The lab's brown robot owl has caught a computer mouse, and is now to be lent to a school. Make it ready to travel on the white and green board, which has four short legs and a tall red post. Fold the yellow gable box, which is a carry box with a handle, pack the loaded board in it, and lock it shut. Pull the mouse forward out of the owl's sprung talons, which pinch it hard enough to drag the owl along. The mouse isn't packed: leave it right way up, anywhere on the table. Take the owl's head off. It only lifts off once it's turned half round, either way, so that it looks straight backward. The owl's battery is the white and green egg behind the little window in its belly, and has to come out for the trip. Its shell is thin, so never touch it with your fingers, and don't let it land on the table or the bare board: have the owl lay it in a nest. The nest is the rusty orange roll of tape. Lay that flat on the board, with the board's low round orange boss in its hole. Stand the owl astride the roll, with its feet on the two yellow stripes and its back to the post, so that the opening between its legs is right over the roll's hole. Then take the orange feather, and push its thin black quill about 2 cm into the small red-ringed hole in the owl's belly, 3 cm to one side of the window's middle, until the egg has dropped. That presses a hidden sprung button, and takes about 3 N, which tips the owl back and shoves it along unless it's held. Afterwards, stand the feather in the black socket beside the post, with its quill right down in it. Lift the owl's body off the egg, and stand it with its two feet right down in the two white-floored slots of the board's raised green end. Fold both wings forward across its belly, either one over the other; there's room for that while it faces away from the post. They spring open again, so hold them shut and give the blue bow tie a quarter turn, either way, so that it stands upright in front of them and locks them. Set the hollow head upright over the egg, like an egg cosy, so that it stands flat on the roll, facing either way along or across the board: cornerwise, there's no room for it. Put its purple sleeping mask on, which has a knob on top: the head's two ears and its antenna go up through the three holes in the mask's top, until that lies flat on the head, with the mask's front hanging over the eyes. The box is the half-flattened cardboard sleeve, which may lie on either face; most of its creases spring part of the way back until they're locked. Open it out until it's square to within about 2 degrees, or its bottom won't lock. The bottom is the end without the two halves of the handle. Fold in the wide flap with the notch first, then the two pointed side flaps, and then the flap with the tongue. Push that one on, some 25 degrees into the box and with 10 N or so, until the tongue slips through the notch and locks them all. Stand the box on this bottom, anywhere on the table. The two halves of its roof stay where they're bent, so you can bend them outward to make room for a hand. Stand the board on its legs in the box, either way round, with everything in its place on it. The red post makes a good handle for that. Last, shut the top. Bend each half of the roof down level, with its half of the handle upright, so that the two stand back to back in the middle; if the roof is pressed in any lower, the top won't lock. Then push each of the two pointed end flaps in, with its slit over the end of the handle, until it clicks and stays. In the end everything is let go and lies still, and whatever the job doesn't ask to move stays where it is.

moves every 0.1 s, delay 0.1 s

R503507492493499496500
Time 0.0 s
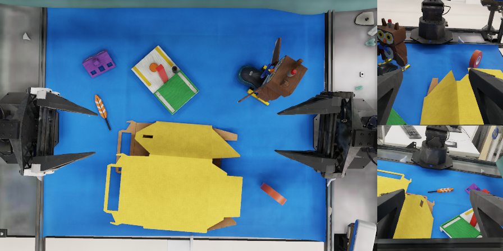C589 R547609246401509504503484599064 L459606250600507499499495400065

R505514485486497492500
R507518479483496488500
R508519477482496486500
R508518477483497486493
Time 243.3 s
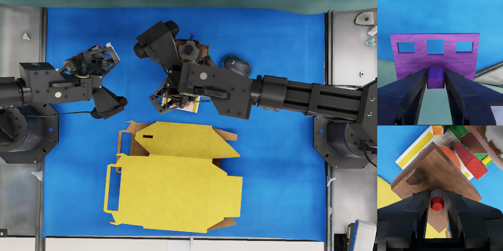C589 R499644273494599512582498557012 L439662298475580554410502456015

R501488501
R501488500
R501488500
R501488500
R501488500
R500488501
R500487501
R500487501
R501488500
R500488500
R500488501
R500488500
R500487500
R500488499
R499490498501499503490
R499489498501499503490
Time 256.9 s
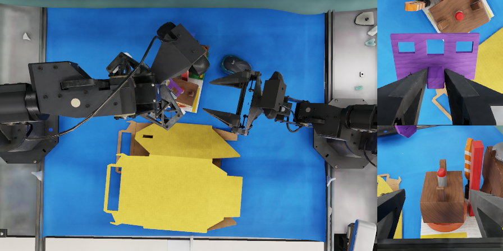C589 R518647268405521524526506596064 L487627274504598520572511431015

R507510503505501503500 L520498489492480496490
R506509503 L517501490492480497490
R506509503 L514503491492479499490
R506509503 L511505494492479500490
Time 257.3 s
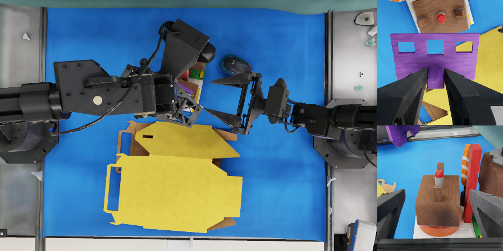C589 R518648268404513525525501597064 L492629270503599512587503452015

R505508503 L509507496493479501490
R505509503500501497500 L508509505495484501490
R505508504 L507509512496488500490
R505508504 L506507515497492499490
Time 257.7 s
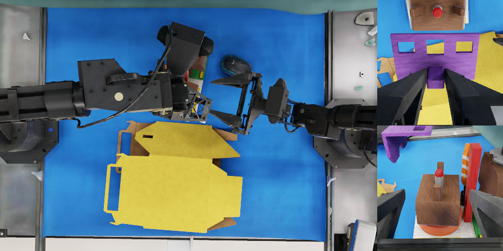C589 R518649268404514525525501597064 L494633268499600505596503471015

R505507504 L505503513498494499490
R505507505 L504503508499497498490
R505506505 L503503505
R505507505 L503505504
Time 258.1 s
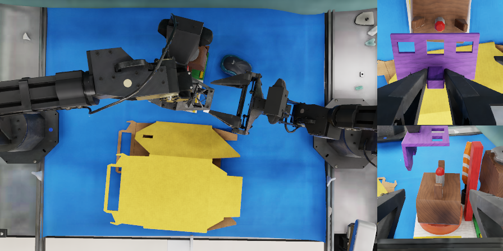C589 R518649268404514524525501597064 L495636272498600503597502477015

R505506505 L501507504
R505506505 L500509504
R505506505 L499509504
R505506505 L499507504
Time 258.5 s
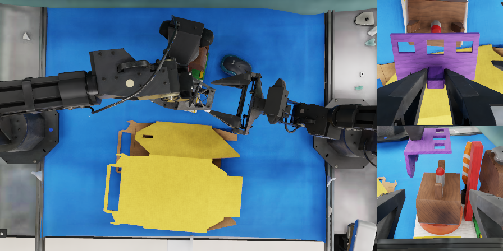C589 R518649268404514524525501597064 L495638272499600503597501477015

R505506505 L498503504
R505506503 L499501503
R503505502 L499500502
R502504502 L499500502
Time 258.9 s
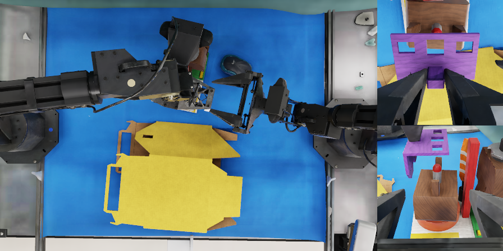C589 R519650269404515525526501597064 L495639272499600503597501477015

R502503501 L499499502
R501502501 L499499502
R501502501 L499500502
R501502501 L499500502
R501502501
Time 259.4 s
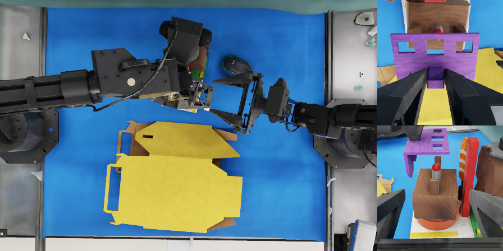C589 R520650269404515525526501597064 L495639273499600502597501477015

R501502501
R501502501 L500498500
R501502501 L500497500
R501502501 L500498500
L501497500
R501502501 L500497500
R501502501 L501501499
L500505499500502500490
L500508499500503500490
L500509499500504500490
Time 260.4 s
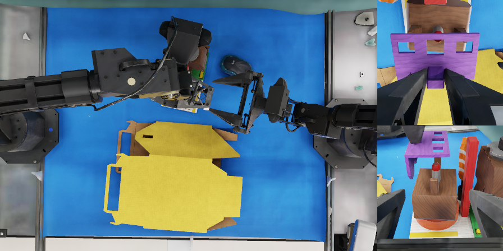C589 R520650269404515525526501597064 L495641273499600502597501477015

L500510498500504500490
L500510499500503500490
L500509498
L501510498500502500490
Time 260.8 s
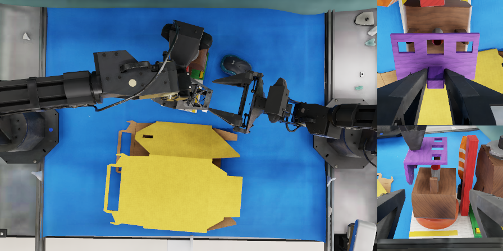C589 R520650269405516525526501597064 L495643273500600502596501473015

L500510497500503501490
L500509498500503501490
L500507498
L500504498
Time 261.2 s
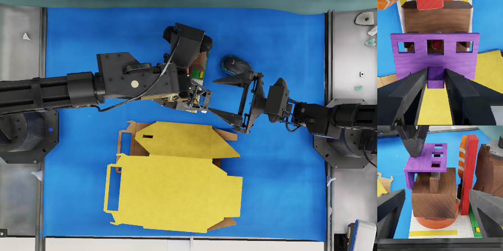C589 R520650269405516526526501597064 L495646273500600502596501471015

L500503498
L501502498
L500503498
L500502498
L500502498
L500502498
L500502498
L500502498
L501501498
L501501498
hold
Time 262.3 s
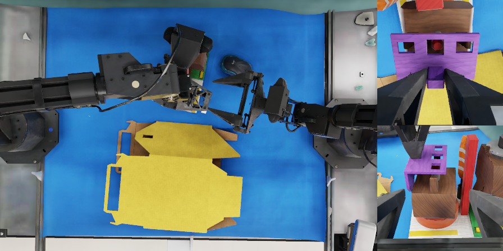C589 R520650269405516526526501597064 L495646273499600502596501471015

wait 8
L501500499
L501501498
L501501498
L501501498
L501500500
hold
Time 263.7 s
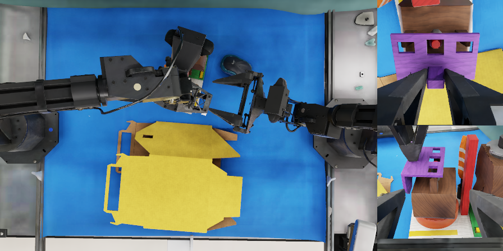C589 R520650269405516526526501597064 L495647272499600502595502470015

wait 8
L500502500
L500505500
L500508501
L498510500
L497511500
L497511500
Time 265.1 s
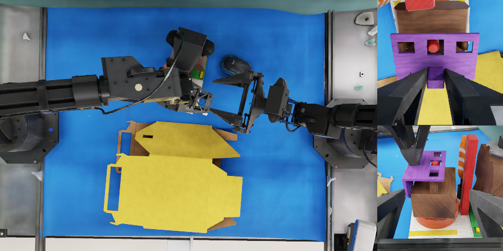C589 R520650269405516526526501597064 L496648272500600503595501470015

L497511500
L497510500
L497510500
L497510500
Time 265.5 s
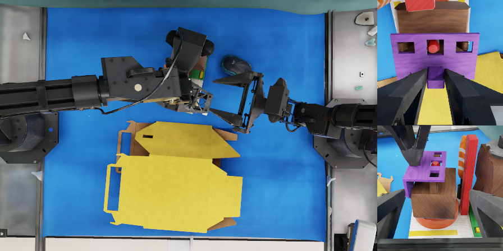C589 R520650269405516526526501597064 L496648272501600503595500470015

L497510499
L497511499
L497511499
L497510500
L497510500
L497510500
L497510500
L497510499
L496511499
L497511500
L497510499
L497504499
L497498500
L497493500
L498486500
L499488500
L500492500
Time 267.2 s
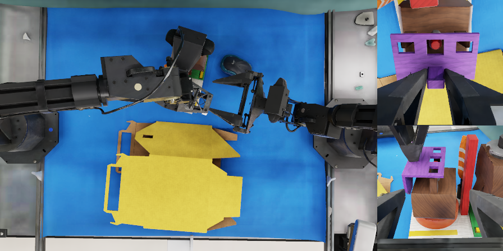C589 R520650269405516526526501597064 L495647272499600503595502470015

L500494500
L500495500
L501495500
L501494500
L500496500
L500496500
L500496500
L500496500
L500496500
L500496500
L500495500
L500496500
L500496500
L500496500
L500496501
L500499501
L500503500500501498490
L499503501
L498503500
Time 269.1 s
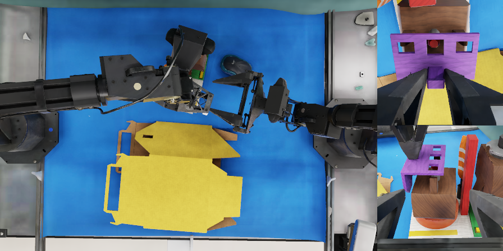C589 R520650269405516526526501597064 L496646272500600502595501470015

L497501501
L496502501
L497501501
L497501500
L496502501
L497501500
L496501501
L497502501
L497502501
L497502501
L497502501
L497502501
L497502500
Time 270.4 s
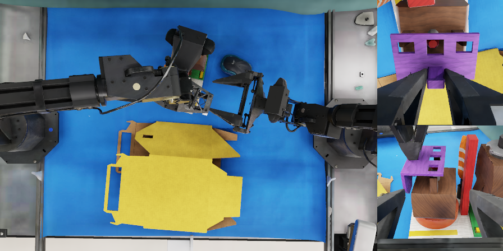C589 R520650269405516526526501597064 L496646272500600502595500469015

L498501501
hold
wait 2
L499503500
L500506501
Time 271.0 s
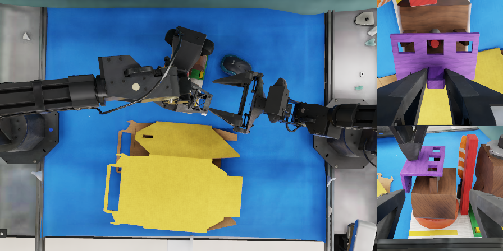C589 R520650269405516526526501597064 L496647272500600502595501469015

L500508501
L499509501
L499511500
L499512500
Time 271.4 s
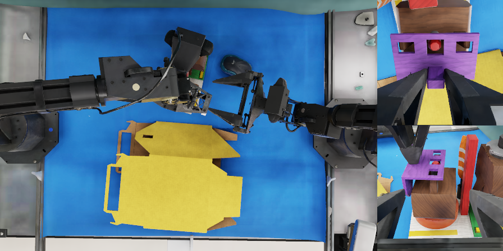C589 R520650269405516526526501597064 L496648272501600503595500469015

L499509501
L499508501
L499507500
L500506501
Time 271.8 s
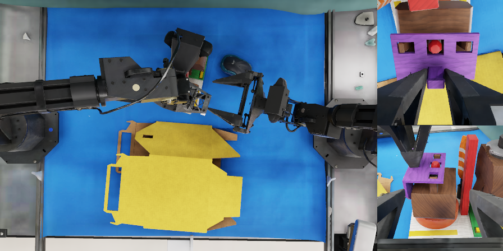C589 R520650269405516526526501597064 L496649272501600503595499469015

L500505501
L499506500
L499506501
L499506500
L499506500
L499506500
L500505501
L500505500
L500503500
hold
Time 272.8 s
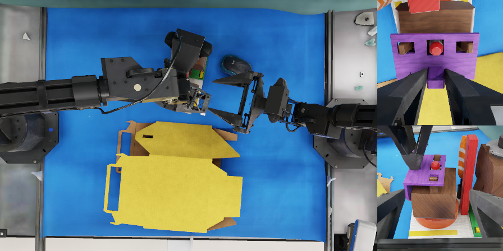C589 R520650269405516526526501597064 L495650272501600502595500469015

hold
hold
hold
hold
hold
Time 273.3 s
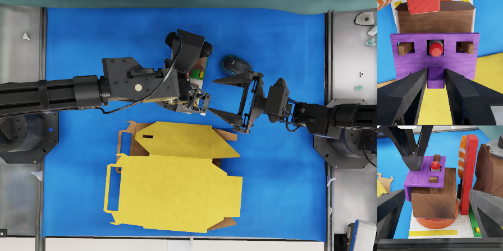C589 R520650269405516526526501597064 L495651272500600502595500469015

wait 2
L500503500
L500506500
L500508500
L498509500
L498510500
L499511500
